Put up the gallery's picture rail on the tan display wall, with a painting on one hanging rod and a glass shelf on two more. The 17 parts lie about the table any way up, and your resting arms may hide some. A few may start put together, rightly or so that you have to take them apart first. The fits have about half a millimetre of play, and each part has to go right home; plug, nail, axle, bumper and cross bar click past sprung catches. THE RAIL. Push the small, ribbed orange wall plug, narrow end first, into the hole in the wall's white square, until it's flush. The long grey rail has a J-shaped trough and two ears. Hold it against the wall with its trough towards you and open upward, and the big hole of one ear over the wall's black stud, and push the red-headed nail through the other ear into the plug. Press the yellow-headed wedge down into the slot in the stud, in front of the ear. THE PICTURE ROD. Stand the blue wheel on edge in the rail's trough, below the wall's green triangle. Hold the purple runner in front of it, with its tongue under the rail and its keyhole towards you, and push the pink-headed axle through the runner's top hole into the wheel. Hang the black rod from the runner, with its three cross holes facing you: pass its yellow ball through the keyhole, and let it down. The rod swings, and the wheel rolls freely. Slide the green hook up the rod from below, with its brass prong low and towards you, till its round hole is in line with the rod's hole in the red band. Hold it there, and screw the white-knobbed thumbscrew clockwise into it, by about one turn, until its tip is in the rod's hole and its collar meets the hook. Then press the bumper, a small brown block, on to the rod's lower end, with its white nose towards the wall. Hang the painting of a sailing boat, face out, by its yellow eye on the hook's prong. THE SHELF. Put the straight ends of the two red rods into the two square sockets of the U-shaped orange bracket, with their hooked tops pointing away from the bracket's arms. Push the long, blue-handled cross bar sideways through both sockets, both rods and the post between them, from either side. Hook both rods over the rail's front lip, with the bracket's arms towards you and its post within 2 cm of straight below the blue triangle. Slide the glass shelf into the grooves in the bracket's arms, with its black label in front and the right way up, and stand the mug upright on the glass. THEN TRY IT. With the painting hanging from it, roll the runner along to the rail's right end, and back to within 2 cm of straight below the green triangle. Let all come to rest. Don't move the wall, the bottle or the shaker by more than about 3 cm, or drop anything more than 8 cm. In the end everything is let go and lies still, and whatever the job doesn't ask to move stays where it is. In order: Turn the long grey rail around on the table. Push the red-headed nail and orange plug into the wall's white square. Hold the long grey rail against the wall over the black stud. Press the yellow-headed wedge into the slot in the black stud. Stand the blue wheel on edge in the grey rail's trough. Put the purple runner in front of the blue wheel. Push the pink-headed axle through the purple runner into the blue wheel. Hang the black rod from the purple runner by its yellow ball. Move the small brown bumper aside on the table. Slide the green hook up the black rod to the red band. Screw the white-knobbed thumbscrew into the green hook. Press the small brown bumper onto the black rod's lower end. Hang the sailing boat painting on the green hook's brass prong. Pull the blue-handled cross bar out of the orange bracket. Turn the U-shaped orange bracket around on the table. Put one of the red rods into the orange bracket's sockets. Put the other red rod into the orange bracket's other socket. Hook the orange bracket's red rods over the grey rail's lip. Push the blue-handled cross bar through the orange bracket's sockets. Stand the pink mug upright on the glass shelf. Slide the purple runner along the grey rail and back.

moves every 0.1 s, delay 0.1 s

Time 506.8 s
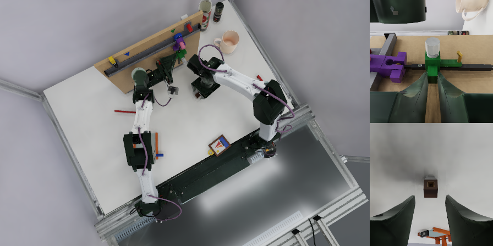C583 R521729315499600500565501424046 L496693348588501547499600499014

hold
R498499501
R498499501
R498499501
R499499501
R499499502
R499499502
R499499501
R499503501
R499506501
R500506500
R500509500
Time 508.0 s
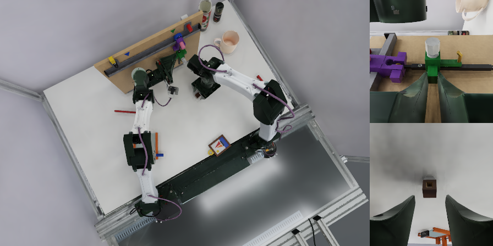C583 R521730315500600500564500424046 L496693348588501547499600499014

R500511500
R500511501
R500513500
R499514501
R499514500
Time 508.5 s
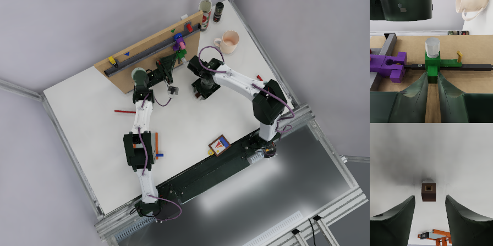C583 R522731315499600500564500423046 L496693348588501547499600499014

R500512501
R500509501
R500507501
R500507500
R500507500
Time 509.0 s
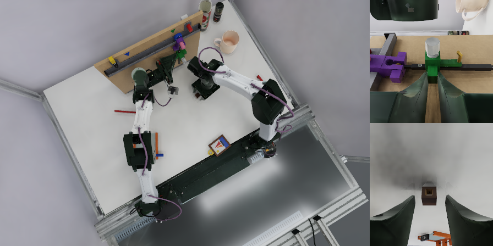C583 R521733315499600500564501423046 L496693348588501547499600499014

R500506500
R501504500
hold
hold
hold
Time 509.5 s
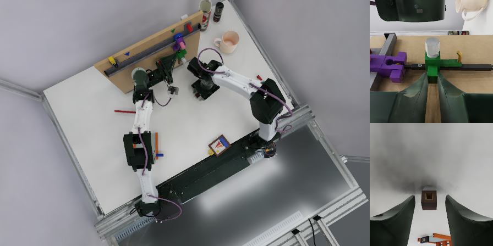C583 R521735315500600500564500423046 L496693348588501547499600499014

hold
R499499500
R499499501
hold
hold
hold
hold
hold
hold
hold
hold
R499498501
R499498501
R499498501
hold
hold
hold
hold
R501500499
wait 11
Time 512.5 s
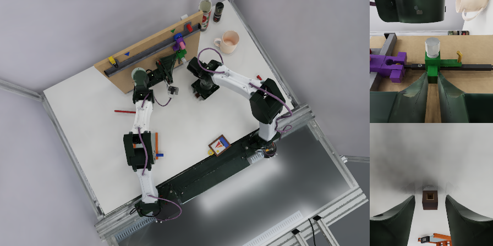C583 R521735315500600500564500423046 L496693348588501547499600499014

hold
hold
hold
R499498501500500501460
R499498501500500501460
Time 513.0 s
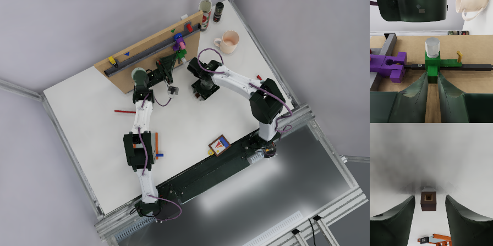C583 R522735315500600500564500423034 L496693348588501547499600499014

R499498500500500501467
R499498500500500501480
R499498501500500501480
R499498500500500501480
R499488500
R499479500
R499469501
R498462502
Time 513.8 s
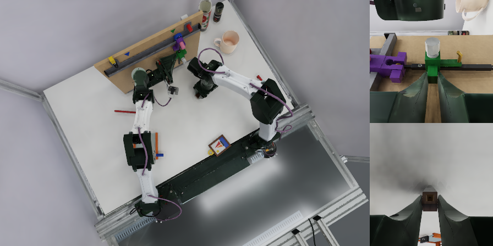C583 R522733315500600500564500423021 L496693348588501547499600499014

R498469502
R500480499
R501491498
R500496498
R499496500
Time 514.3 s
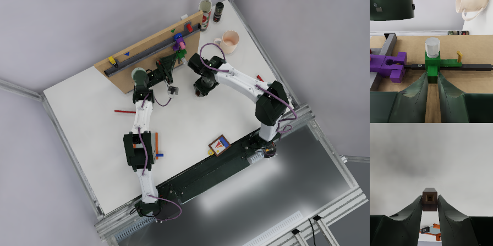C583 R521726315499600500564501423022 L496693348588501547499600499014

R498496501
R498496501
R497498501
hold
hold
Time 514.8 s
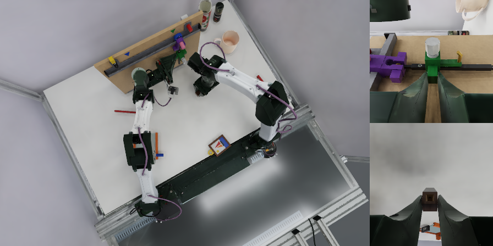C583 R521724315499600501564501423022 L496693348588501547499600499014

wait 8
R499502501503496500490 L502500498497500498490
R497502501505493501490 L504499497495501497490
R495502501509488503490 L504498497495501497490
R493502501513485504490 L504498497495501497490
R492501501517481505490 L502498498495500498490
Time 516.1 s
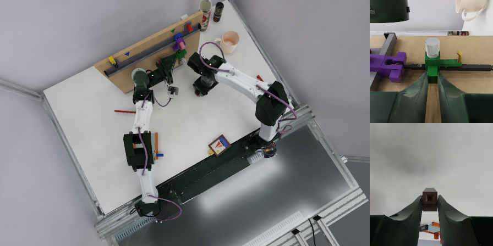C583 R520726315497600502569503428022 L496693348588501547500600499014

R490495504521479507490 L502498498496500498490
R488489507523478508490 L502498498496500498490
R487487510525478509490 L502498498496500498490
R487488510525479508490 L502499498496500498490
R487489510526479508490 L501498499497500499490
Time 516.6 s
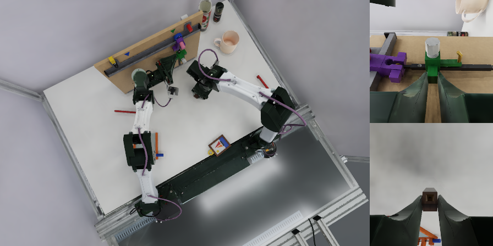C583 R518726313488598519583520448022 L496693347588500547501600496014

R487487510527479507490 L502499500
R486485510528480507490
R486482511528481508490
R486481511529481508490
R486480512529482508490
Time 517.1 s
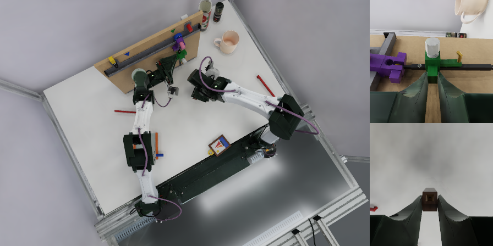C583 R516725312478591534591532473022 L496693347589501546502600494014

R486478512530483507490
R483479514531483507490
R482481517532484507490
R479485523532485507490
R476488528533486507490
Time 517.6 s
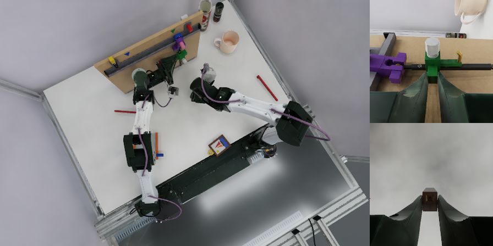C583 R513724313464578551592539506022 L496693347589501546502600494014

R474489532534488507490
R472492533534488507490
R474496533534490505490
R477497532534491505490
R482491530535492505490
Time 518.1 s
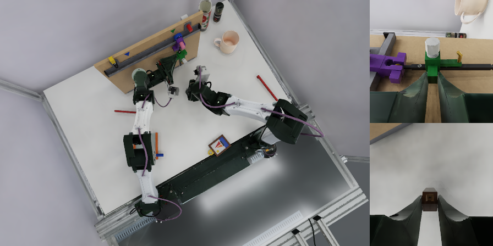C583 R507728322454560565588534531022 L496693347588501547502600494014

R484485528536493506490
R489480526537495506490
R492476524537496506490
R497473521537498505490
R501469519536499505490
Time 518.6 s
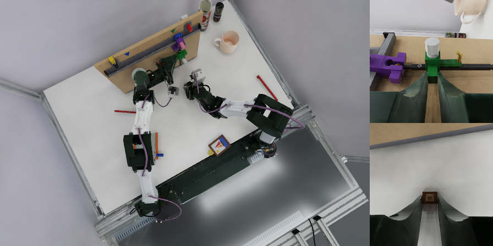C583 R505732329447538576585518549022 L496693347588501547502600494014

R500467522534501506490
R498466525531502506490
R492468533526502507490
R490468537521503507490
R489466534516503508490
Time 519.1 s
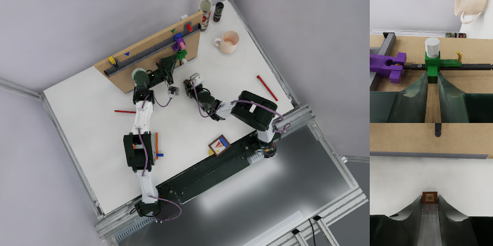C583 R504732337446518582584502554022 L496693347588501547502600494014

R489466529513502509490
R488472522510500508490
R488479520508500506490
R490483518506500506490
R492484515505500505490
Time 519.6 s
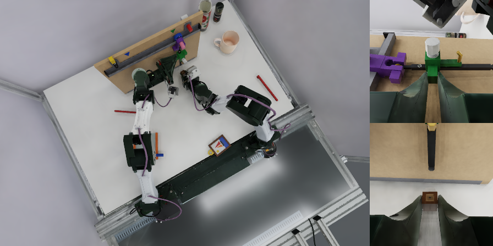C583 R500727346448510585585501552022 L496693347588501547502600494014

R494486513504499504490
R494488511504499504490
R495490511504500503490
R495491511504500503490
R496491510503500503490
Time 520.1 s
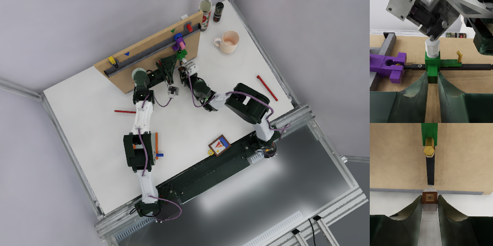C583 R498726349448509585585501552022 L496693347588501547502600494014

R498490507503500503490
R500490505503500503490
R500490504503500503490
R500490504504500503490
R500489504504500503490
R500490504503500503490
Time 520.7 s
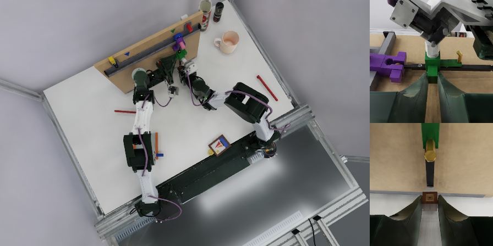C583 R497727351447509585585501553022 L496693347588501547502600494014

R500490503503500503490
R499490503503500503490
R499492501502500503490
R498494500
R498497499
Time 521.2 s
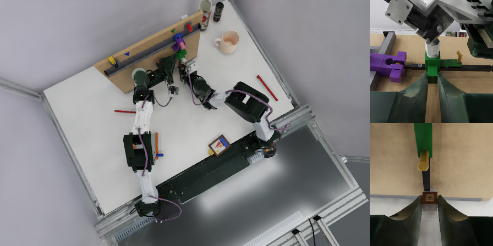C583 R497724352448506585585502552022 L496693347588501547502600494014

R499499499
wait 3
R499499499
R498497500
R498495500
R498494501499500501490
R499495500
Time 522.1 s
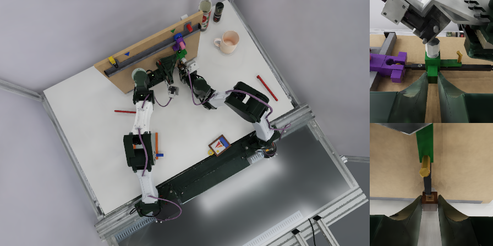C583 R497723352447504585585502553022 L496693347588501547502600495014

R499496500
R500497500
R500497500
R500497500
R500498500
R500497500
R500497500
R500497500
R500497500
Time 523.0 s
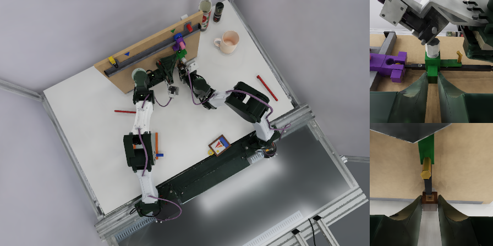C583 R497723352447505585585502553022 L496693347588501548502600495014

R500497500
R500497500
R500497500
R500497500
R499496501
R498496502502500501490
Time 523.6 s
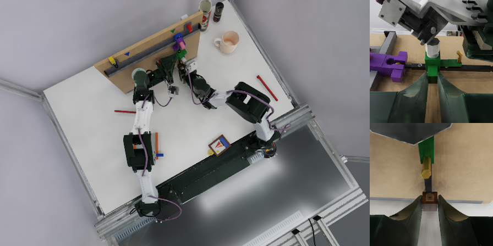C583 R497723352447506585585502553022 L496693347588501548502600495014

R498497502
R499497502
R499498501
hold
hold
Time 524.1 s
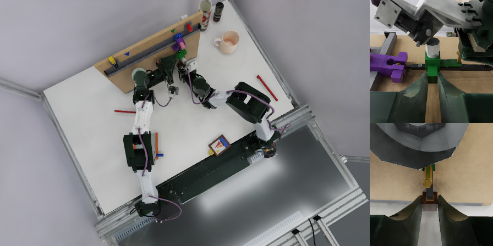C583 R496722352447505585585503553022 L496693347588501547502600495014

hold
hold
hold
R501502500 L498501501
R501502500 L498501501
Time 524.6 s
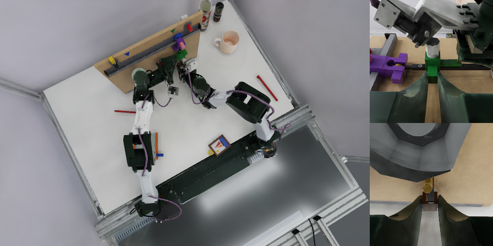C583 R496721352447504585585503553022 L496693347589501546502600495014

R501503500 L498501501
R501503500 L498501501
R501504500 L498501501
R501504500 L498501501
R502504499
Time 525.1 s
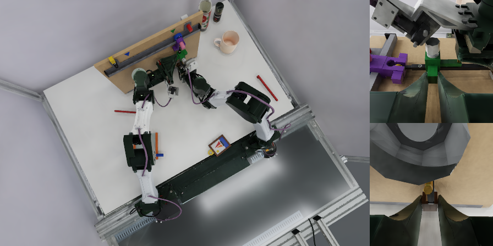C583 R496721353447503585585503553022 L496693347589501546502600495014

R503504497499501499490
R505504496499502498490
R507504495498502497490
R506505495498502497490
R506503496498502498490
R505501497
R505501498
R505501498
R505501498
R504501498
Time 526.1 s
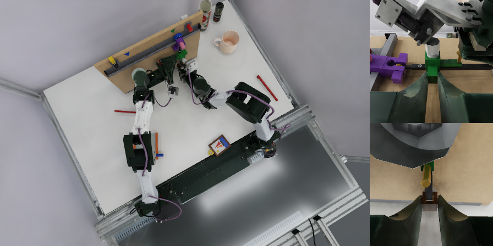C583 R497722352448505585585502552022 L496693347589501546502600495014

R503500498
R501498498
R499497498
R499498499
R498499499
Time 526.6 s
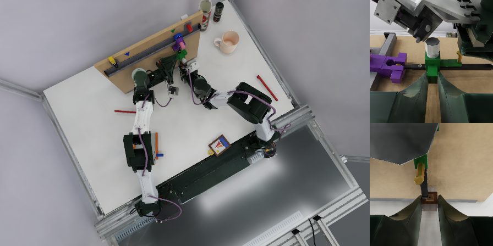C583 R498722352449506586586501551022 L496693347588501547502600495014

R498501499
R498501499
R498500499
hold
hold
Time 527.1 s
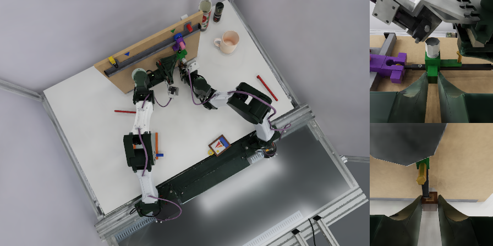C583 R498722352449506586586501551022 L496693347588501547502600495014

hold
R499500499499498500490
R498501498499496500490
R498500498499496500490
R499500499499497500490
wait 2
R502499501
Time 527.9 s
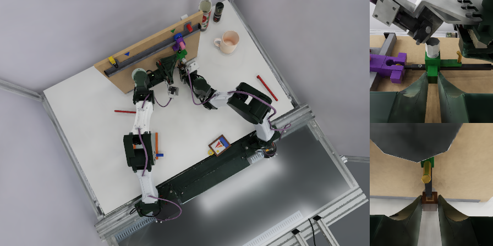C583 R497723351447507585585501553022 L496693347588501547502600495014

hold
hold
hold
hold
R502501501
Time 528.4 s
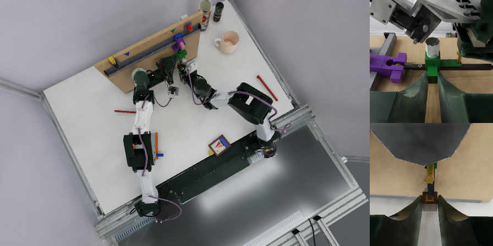C583 R497722351446507584584502554022 L496693347588501547502600495014

R502501501
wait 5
R500499501
hold
R499498501
R499498501
R499497501
R499496501
R499495501
R499495501
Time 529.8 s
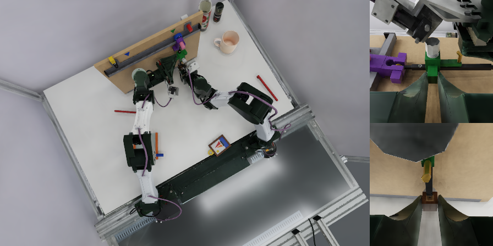C583 R498722351446508584584502554022 L496693347588501547502600495014

R499494501
R499495501
R498495501
R498494501
R498494501
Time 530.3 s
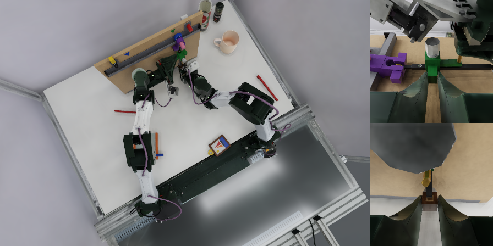C583 R498721351446508584584502554022 L496693347588501547502600495014

R498493502
R498493502
R498494502
R498495502
R498495501
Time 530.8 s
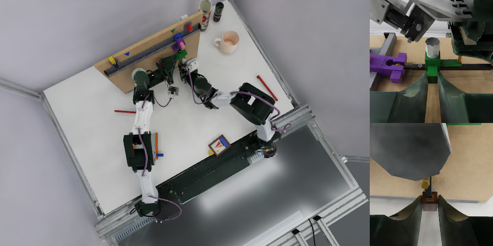C583 R498721351446508584584501554022 L496693347588501547502600495014

R498495501
R498495501
R497496501
R497496501
R498497501
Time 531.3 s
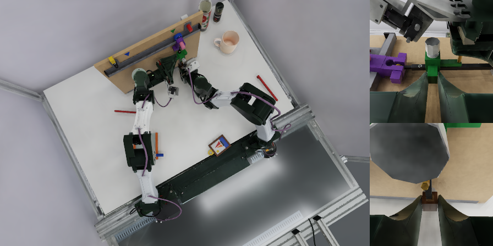C583 R498720351446508584584501554022 L496693347588501547502600495014

R498497501
R498498501
hold
hold
hold
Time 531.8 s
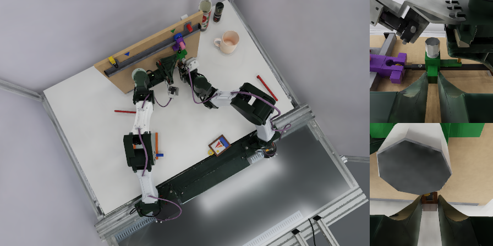C583 R497719351446507584584502554022 L496693347588501547502600495014

R501502499
hold
R501502499
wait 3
R500500499
R500499499
R500497499
R501496499500501500490
R501494499
R500493499
R500494500
R500494500
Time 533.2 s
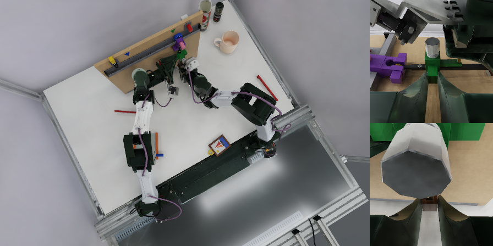C583 R497719351446508584584502554022 L496693347588501547502600495014

R500494500
R500494500
R500494500
R500494500
R500494500
R500494500
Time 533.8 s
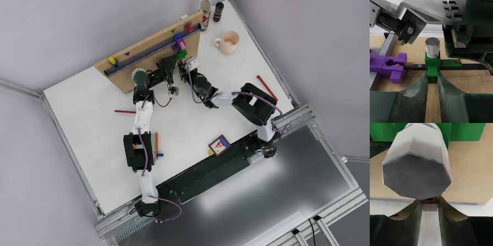C583 R497719351446509584584501554022 L496693347588501547502600495014

R500495501
R500495501
R500496501
R500496501
R500496501
R500496501
R499496500
R499497500
R499498500
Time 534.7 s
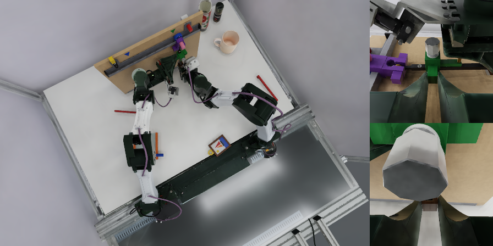C583 R498718351447508584585501553022 L496693347588501547502600495014

hold
hold
hold
hold
hold
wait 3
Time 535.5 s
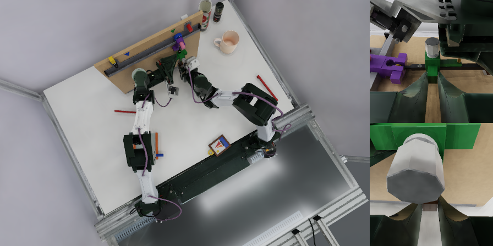C583 R498717352447507585585502553022 L496693347588501547502600495014

R500501500
R501502501
R501502500500500500522
R500502500500500500522
R499502499500500500520
R501507499
R501510499498500497500
R501510499498500497500
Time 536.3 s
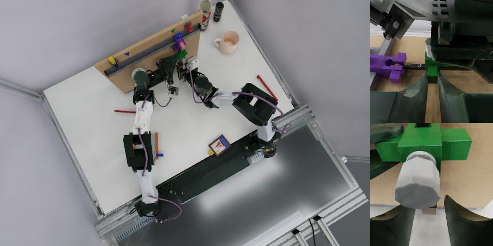C583 R497715352447504585585503553042 L496693347588501547502600494014

R501510499498500497500
R501510499498500497500
R501510500498500497500
R506509492498500497500
R509508487498500497500
R512507483
R509503484
R506497485
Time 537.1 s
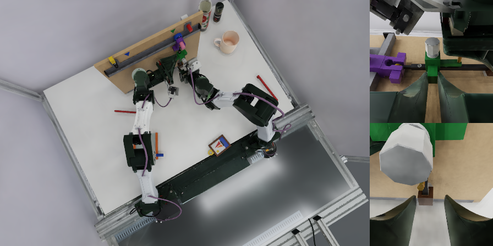C583 R500718349448508585585501552042 L496693347588501547502600494014

R505495486
R507496486
R506496486
R505495487
R505494487501499502500
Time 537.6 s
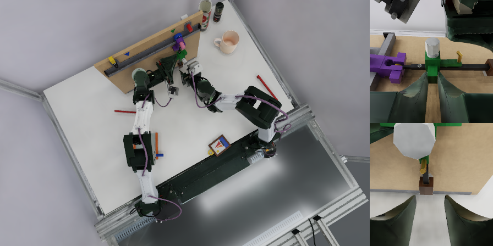C583 R502718346448509585585501552042 L496693347588501547502600494014

R505494488502499503500
R503493491502499503500
R501493493502499503500
R500493495502499503500
R500493495502499503500
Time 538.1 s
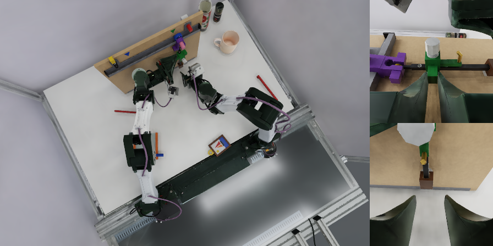C583 R503718344448509585585501552042 L496693347588501547502600494014

R500493495501499503500
R500494495
R500495495
R499496497
R500498498
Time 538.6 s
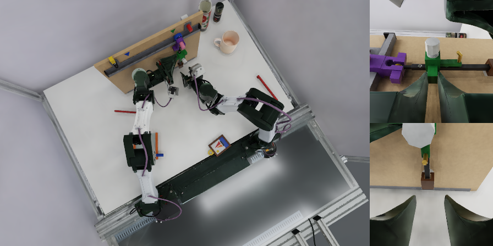C583 R503717343447507585585502553042 L496693347588501547502600494014

hold
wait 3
R498502502500501500500
R496505504
R494506507501503500500
R491507510501503501500
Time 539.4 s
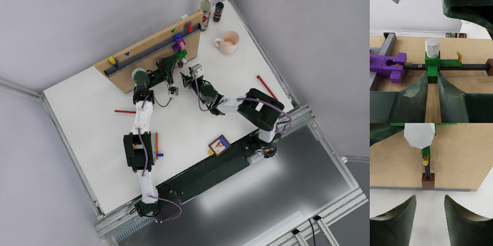C583 R503716343447506585585503553042 L496693347588501547502600494014

R488509515501503501500
R487512516
R490512513
R493510513
R494510514
